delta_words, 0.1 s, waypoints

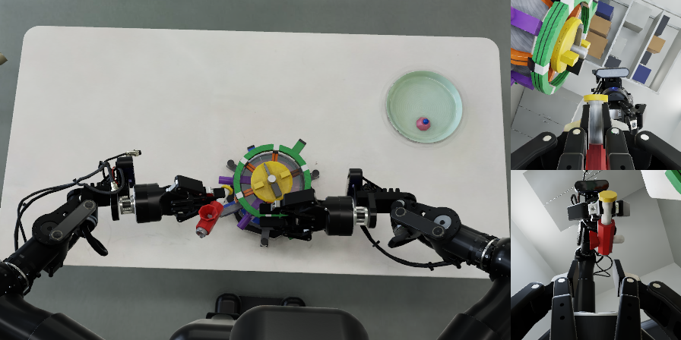R 19 1062 141, -100 3 1, 2 89 -46, 42. L -73 1104 185, 98 16 13, 10 -91 40, 14. Camera 1358, 0 98 21, 100 0 0

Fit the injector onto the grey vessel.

R left 10 down 1 near 3 ccw 1 tipleft 1 open 1 L right 19 up 12 near 10 tipnear 2 cw 1 tipright 4 close 14
